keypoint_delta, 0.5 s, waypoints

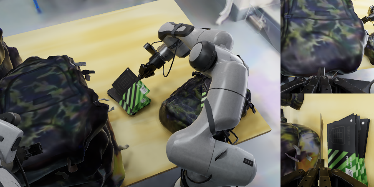R -12 1125 914, -72 56 -42, 46 83 32, 2. L -297 700 316, 6 85 52, 95 -21 24, 0. Camera 1252, 0 81 59, 100 0 0

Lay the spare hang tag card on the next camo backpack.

R486314510507501490502494488 L500500500504499501495501499
